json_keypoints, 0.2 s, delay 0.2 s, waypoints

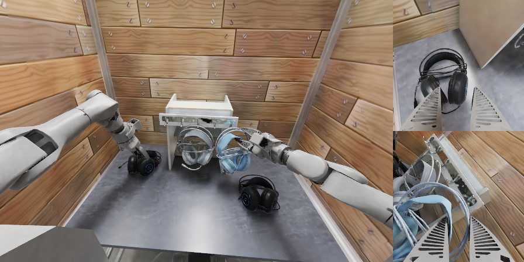R 411 -184 314, 89 41 -18, 38 -48 79, 47. L 444 319 150, 40 -15 -90, -41 -91 -3, 72. Base. Camera -240 27 685, 88 0 -48, 1 -100 2
{"right": {"points": [303.5, -233.5, 335.8, 398.0, -168.2, 287.7, 423.5, -200.5, 340.5]}, "left": {"points": [396.5, 337.2, 258.1, 425.4, 277.0, 148.3, 463.5, 360.7, 150.9]}, "base": [0.0, 0.0, 0.000]}

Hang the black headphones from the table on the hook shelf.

{"right": {"points": [311.4, -235.2, 336.1, 414.3, -180.5, 304.8, 423.3, -192.0, 323.4]}, "left": {"points": [396.7, 336.7, 258.0, 425.4, 275.3, 148.4, 464.8, 360.5, 151.2]}, "base": [0.0, 0.0, -0.001]}
